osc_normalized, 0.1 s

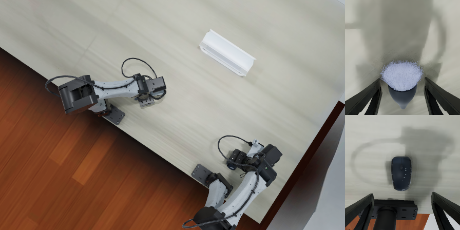R 152 -349 110, -2 0 -100, 9 -100 0, 86. L 159 183 15, -4 2 -100, -62 -79 1, 65. Camera 105 -10 1157, 4 3 -100, 56 -83 0

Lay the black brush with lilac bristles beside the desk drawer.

[0.000, 0.000, 0.000, 0.000, 0.000, 0.000, -0.76, 0.002, -0.005, 0.000, 0.000, 0.000, 0.000, -0.34]
